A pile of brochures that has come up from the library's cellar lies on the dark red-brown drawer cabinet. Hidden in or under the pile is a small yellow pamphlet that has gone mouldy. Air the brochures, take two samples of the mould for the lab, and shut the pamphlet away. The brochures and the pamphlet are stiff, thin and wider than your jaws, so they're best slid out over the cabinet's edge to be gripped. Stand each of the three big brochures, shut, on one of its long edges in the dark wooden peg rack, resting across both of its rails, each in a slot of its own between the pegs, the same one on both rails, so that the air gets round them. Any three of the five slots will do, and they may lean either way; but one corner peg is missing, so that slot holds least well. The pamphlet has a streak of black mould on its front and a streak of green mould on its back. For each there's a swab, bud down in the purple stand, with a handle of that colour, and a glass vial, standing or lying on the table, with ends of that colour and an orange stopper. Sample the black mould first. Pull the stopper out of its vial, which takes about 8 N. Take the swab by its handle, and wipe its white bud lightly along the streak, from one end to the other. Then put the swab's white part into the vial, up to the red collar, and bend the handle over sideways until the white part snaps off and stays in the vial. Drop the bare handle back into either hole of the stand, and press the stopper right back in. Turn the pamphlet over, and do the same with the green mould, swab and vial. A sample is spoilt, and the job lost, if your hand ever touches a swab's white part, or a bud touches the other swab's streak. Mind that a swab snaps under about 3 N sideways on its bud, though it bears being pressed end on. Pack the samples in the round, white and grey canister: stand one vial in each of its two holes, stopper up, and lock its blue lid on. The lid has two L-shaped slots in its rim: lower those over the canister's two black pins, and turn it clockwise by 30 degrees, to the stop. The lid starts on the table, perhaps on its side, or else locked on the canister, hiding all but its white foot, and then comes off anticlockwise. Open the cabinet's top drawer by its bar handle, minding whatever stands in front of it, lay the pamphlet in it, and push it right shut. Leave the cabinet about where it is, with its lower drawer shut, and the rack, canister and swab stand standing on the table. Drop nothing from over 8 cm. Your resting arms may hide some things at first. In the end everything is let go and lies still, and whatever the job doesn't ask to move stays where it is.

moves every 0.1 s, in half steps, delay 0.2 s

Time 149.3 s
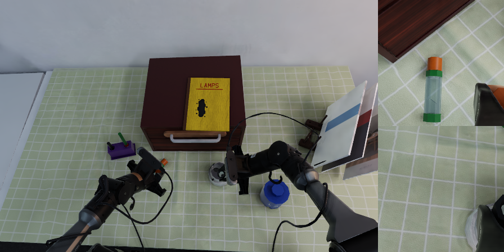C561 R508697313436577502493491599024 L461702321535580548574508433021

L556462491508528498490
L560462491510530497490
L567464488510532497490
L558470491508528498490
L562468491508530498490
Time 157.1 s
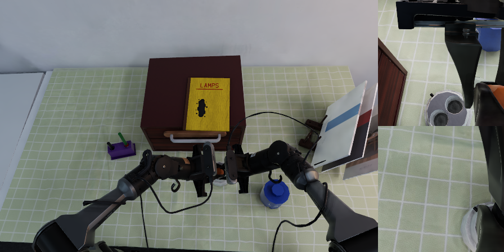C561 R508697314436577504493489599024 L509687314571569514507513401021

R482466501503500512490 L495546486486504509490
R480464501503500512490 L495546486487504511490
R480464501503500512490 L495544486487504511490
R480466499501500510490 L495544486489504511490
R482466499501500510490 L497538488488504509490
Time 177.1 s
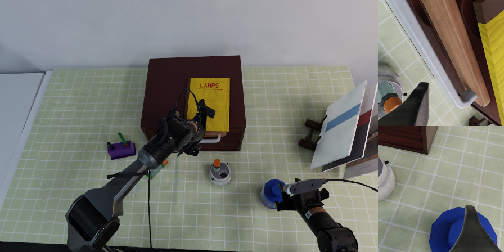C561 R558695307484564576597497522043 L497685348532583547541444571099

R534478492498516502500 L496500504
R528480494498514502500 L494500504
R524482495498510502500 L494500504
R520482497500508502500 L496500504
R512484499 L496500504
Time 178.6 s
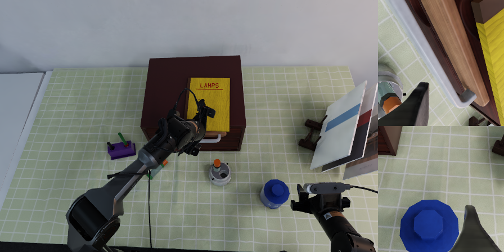C561 R569690303496567575600500505043 L497684348532582547541444571099

R502490504 L494502504
R502490504 L494502502
R504490504 L494502502
R504490504 L494502504
R504490504 L494500504
R502490504 L494502502
R502490504 L494500502
R504490504 L494502504
R504490504 L494500504
R502490504 L494500504
R502490504 L494502504
R504490504 L494500502
R504490504 L494500504
R504490504 L494502504
R504490504 L494502504
R504490504 L494500504
R502490504 L494500504
R502490504 L494502502
R504490504 L494502504
R504490504 L494500504
R504490504 L494502502
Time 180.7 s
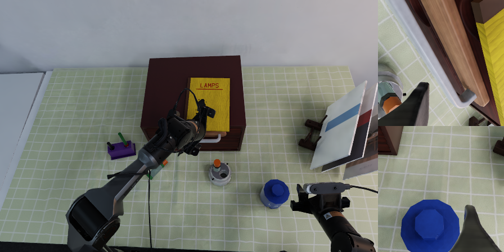C561 R569690303495567574600500506043 L497684348532582547541444571099

R504490504 L494506504498498504500
R504490504 L492510504496498506500
R504490504 L490520505492498508500
R504490504 L488528505491498511500
R504490504 L486532503491498511500
R504490504 L484534501491498511500
R504490504 L484532499493498510500
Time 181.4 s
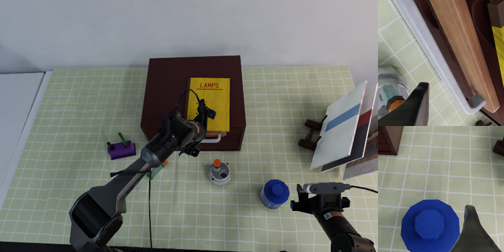C561 R569690303495567574600500506043 L497688348529585544543448574099

R504490504 L484534497493498510500
R504490504 L482536495491498511500
R504490504 L482538495491498511500
R504490504 L480538495491498511500
R504490504 L480538493491498511500
R504490504 L473538487491498511500
R504490504 L465540480489498513500
R504490504 L454542470487496513500
R504492504 L444542463485496515500
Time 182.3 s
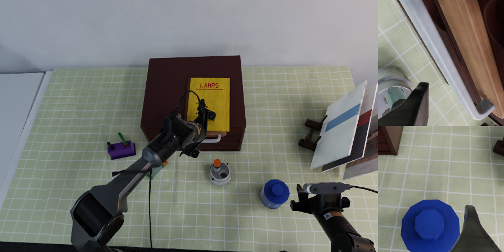C561 R569690303495567575600500506043 L497690347528586543543448574099

R504492502 L442542461485496515500
R504492502 L444542463485496517500
R502492502 L452544471485496515500
R502494504 L459542476485498515500
R502494504 L465540482485498515500
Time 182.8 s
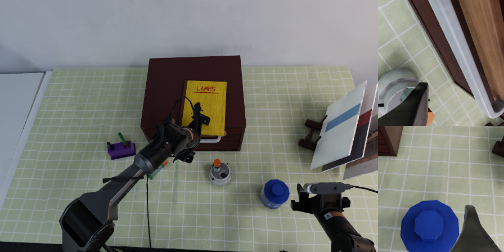C561 R569690303496566575600500505043 L492690343528586543543449574100

R502494504 L467538484487496515500
R502494504 L473522487489496511500
R502494504 L477504491490496509500
R504494504 L484482495496498504500
R504494504 L490460503502500498500
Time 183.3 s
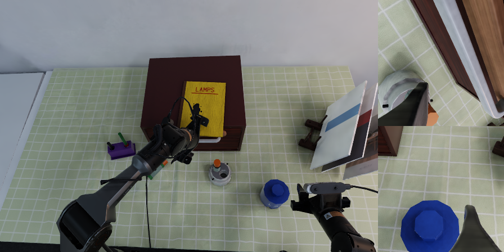C561 R569690303496566575600500506043 L491690343528586543544449574100

R504494504 L496456506509500485500
R502494502 L500454508517502475500
R502494502 L502468506522504465500
R502494502 L502482504526504461500
R502494504 L500490502530500460500
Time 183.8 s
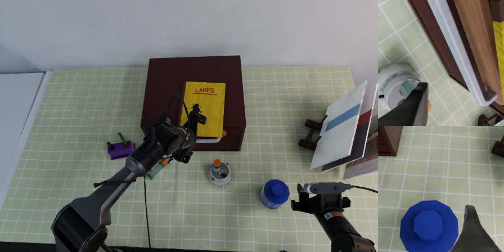C561 R569690303496566575600500506043 L491685342534583545540444573100

R500494502 L500490502532496462500
R500494502 L500488504536492464500
R502494502 L498486506538488466500
R502494504 L498486504540484470500
R502494504 L500484502542484472500
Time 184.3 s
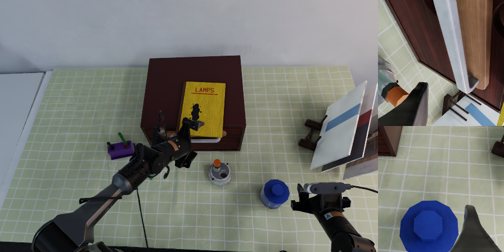C561 R569690303496566575600500505043 L491686341553561559521423561100

R502494502 L502482500543482476500
R502494502 L500482498545480477500
R502494502 L498484498545478485500
R500494502 L496488500546474491500
R502494502 L496496500542472500470
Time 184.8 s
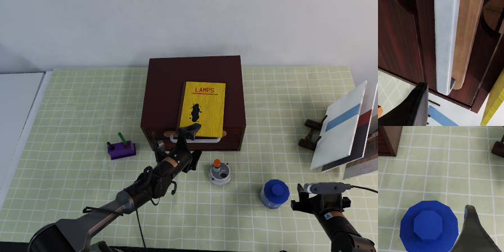C561 R569690303496566575600500505043 L492685341553532578499408538100

R502494504 L494500500540468506470
R502494502 L494500500537468510483
R502494502 L494500500535470514500
R502494504 L494500500527476513466
R502494502 L496496500521482509466
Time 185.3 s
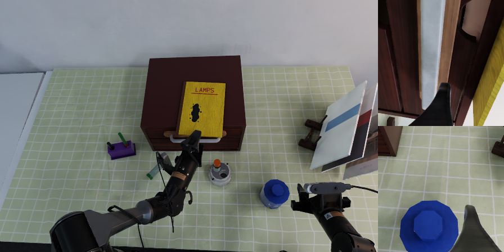C561 R569690303496566575600500505043 L493684340537508593495401510070

R502494502 L500492502512490505480
R502494502 L502492502506496504500
R500494502 L502494502
R500494504 L504496502
R502494504 L504496502
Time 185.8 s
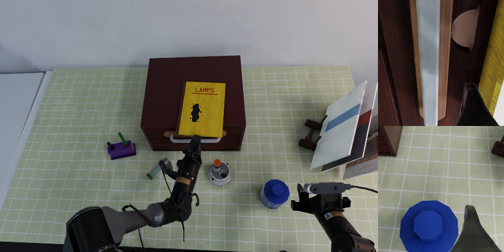C561 R569690303496566575600500505043 L491684340527500596499400501036

R502494504 L504496502
R504494504 L504496502
R502494504 L504496502
R502494504 L504496502
R502494504 L504496502
R504494504 L504496502
R504494504
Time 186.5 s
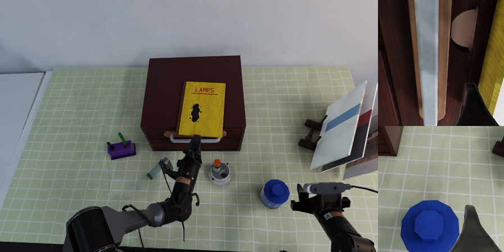C561 R569690303496566575600500506043 L492684340527500596499400500036

R504494504
R502494504
R502494504
R502494504
R502494504
R502494504
R502494504
R502494504
R502494504
R502494504
R502494502
hold
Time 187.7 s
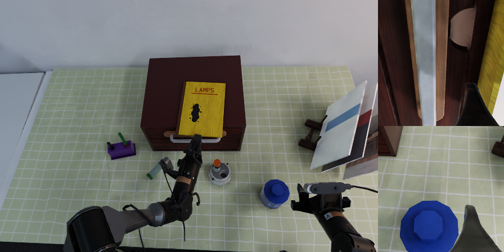C561 R569690303496566575600500505043 L492684340527500596500400500036

hold
hold
hold
L502500506500496500500
L505500512498492500500
L509500524496490500500
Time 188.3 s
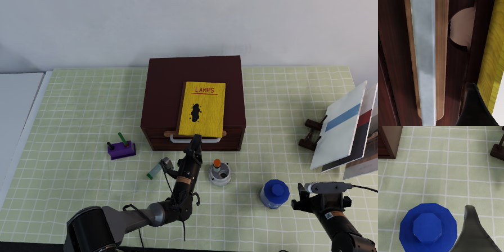C561 R569689303496566575600500505043 L492684340527500596500400500036

L512502533494488500500
L510504537492492502500
L508510540492496502500
L502512534494498502500
L501512526
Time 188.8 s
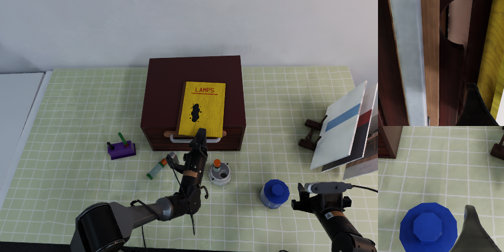C561 R569689303496566575600500505043 L496682346523500597501400500036

L501508514
L502506506
L500506504496500500464
L500506502496500500464
L500506502496500500480
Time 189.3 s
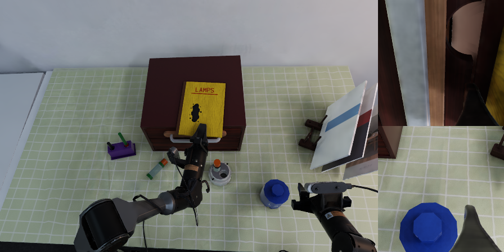C561 R569689303496566575600500505043 L496683349522501598501400501028

L498506502
L498506502
L498506502
L498504502
L498504502
L498490500
L496476500
L488454499498500504496
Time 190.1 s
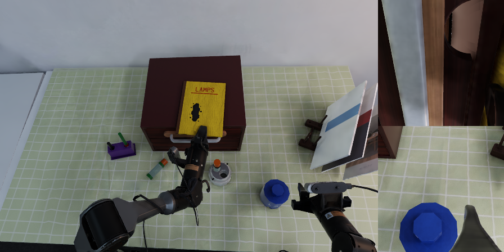C561 R569689303496566575600500505043 L496683349522501598501400501005

L480434497498500506496
L464420496503504516496
L452414499507506524496
L444416499510506534496
L440424497512508539496
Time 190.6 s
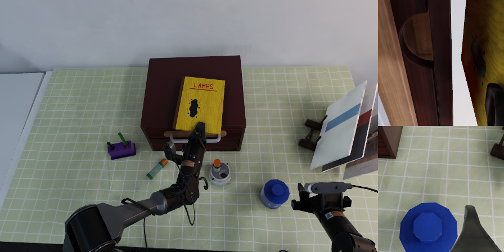C561 R569689303496566575600500505043 L494674349523504597509400502005

L446432495512508541496
L448438493514508539496
L462452492512506531496
L472462494509506524496
L484478495517504555496
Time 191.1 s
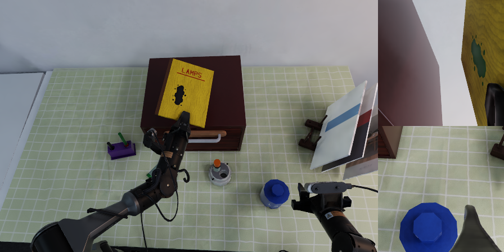C561 R569689303496566575600500505043 L483660350527503596534406493005

L490486495527502589496
L492488494534500614496
L492488494537500622496
L492488494537498624496
L492490494537498624496
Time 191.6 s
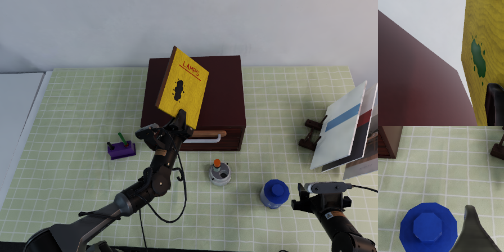C561 R569689303496566575600500505043 L481657350529503596576439479005

L490488495537498622496
L488486497537498622496
L488486497539496622496
L488486497539496620496
L488484497539496620496
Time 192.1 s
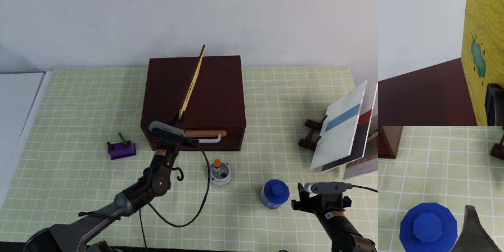C561 R569689303496566575600500505043 L482657349529505596591530471005

L490486497539496620496
L492498496527498587496
L492508496517498551496
L494528496512498535496
L496544496514498535496
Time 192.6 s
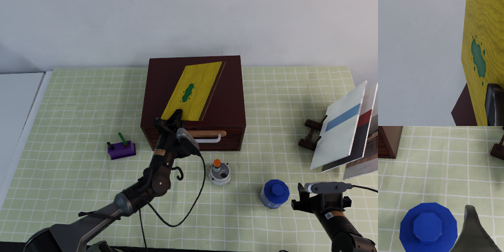C561 R569689303496566575600500505043 L481657349526504597539591486005

L496554498514500539496
L498556496514500541496
L498554496514500537496
L496552498512498531496
L496532498509498518496
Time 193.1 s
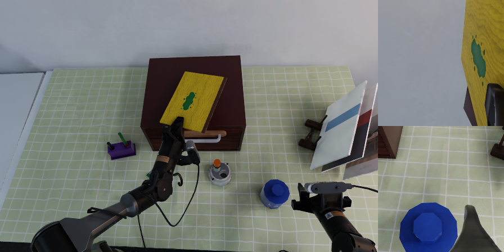C561 R569689303496566575600500505043 L481668349525504597510599494005

L498528498506500506496
L498526498
L498526498
L496520498502498494496
L494514498502498494496
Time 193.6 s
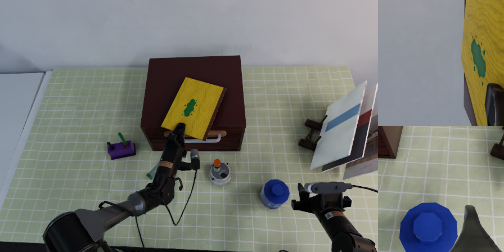C561 R569689303496566575600500505043 L481678349525503597497600498005

L494510498502498494496
L496510496502500494496
L496512496502500494496
L496510496500500494496
L496512498
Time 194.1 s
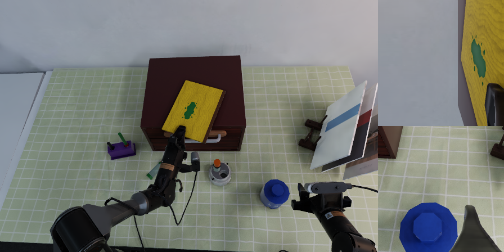C561 R569689303496566575600500505043 L481681349525502597497600498005

L496514498
L496514496
L496512496
L496510496
L496510496
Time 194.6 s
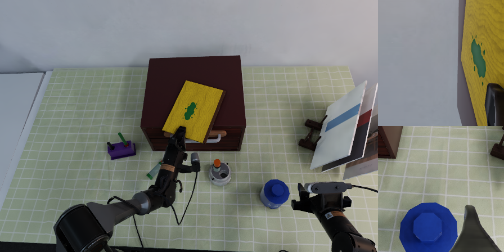C561 R569689303496566575600500505043 L481682349525501597498600500005

L496510496
L496510496
L496508498
L498506498
L498506498
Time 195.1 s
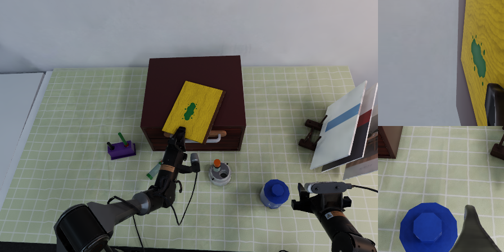C561 R569689303496566575600500505043 L481683349525501597500600499005

L498506500
L498506500
L498506498
L498506498
L498504500
L498506500
L500506500
L498504500
L498504500
L498506500
L500506500
L498504500
L498504500
L498506500
L500506500
L500504500
L498504500498500500526
L498504500498500502526
L500504500498500500517
L500502500
L500500498
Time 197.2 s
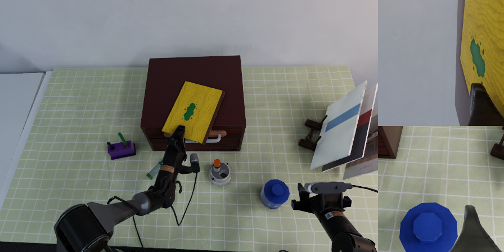C561 R569689303496566575600500505043 L480683349525501597500600499028

L498500496
L495500482
L490500468
L483498453498500498500
L475496443496498494500
L469502452487500487521
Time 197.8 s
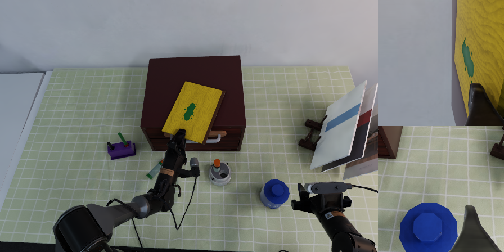C561 R569689303496566575600500505043 L481685345527503596498600497029

L466512464479502481521
L467522478469504476510
L467532486462506472500
L467536490458504472500
L469536490458502472500
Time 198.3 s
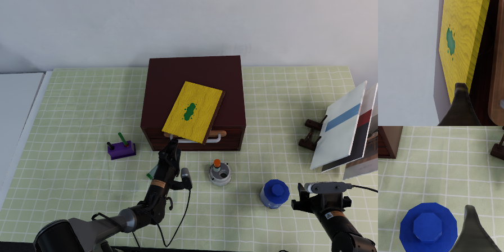C561 R569689303496566575600500505043 L475688337529513595506599485049

L469538488456500472500
L469538488457498474500
L469538486457494474500
L467538486457492476500
L467538486457490478500
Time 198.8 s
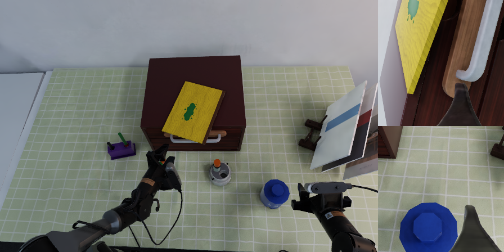C561 R569689303496566575600500505043 L468696335532534588523587457049

L469536486457488480500
L471534488457486482500
L471528490457484482500
L473524491459482482500
L473522491459482482500
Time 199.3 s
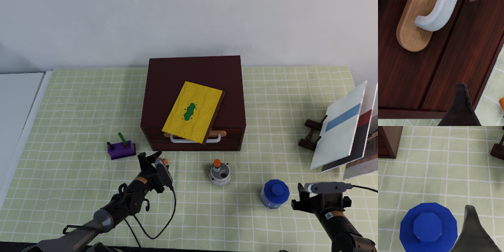C561 R569689303496566575600500505043 L461706332530557576536567436049

L475522491459480482500
L475524491457480484500
L475528491455478486500
L473530491455478490500
L473532489456478492500
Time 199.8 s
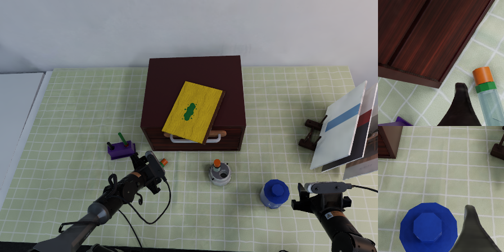C561 R569689303496566575600500505043 L455712330528574561551542425049

L473530489456478492500
L475528489458480494500
L479522491462482496500
L484516493468484498500
L486512495474486497500
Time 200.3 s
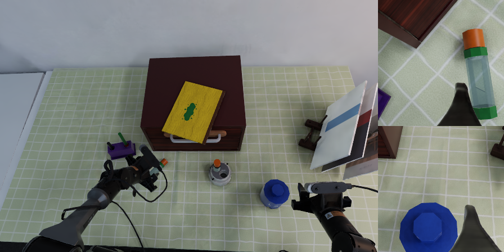C561 R569689303496566575600500505043 L449719328524588541564517425049

L488510495478488497500
L488510495478488499500
L490508497480490499500
L490506497482490499500
L490506497484492499500
